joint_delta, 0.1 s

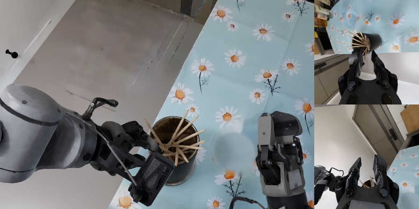R joints -76 -79 82 -126 -27 0 25, 474 -88 319, 76 54 37, 63 -50 -59, 35. L joints 14 -34 -38 -131 22 -34 -69, 367 77 214, 38 -50 -78, -85 14 -51, 21. Camera 229 -10 757, 39 19 -90, 43 -90 0

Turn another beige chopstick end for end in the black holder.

R483472489494503519482501 L516487511502532504511499
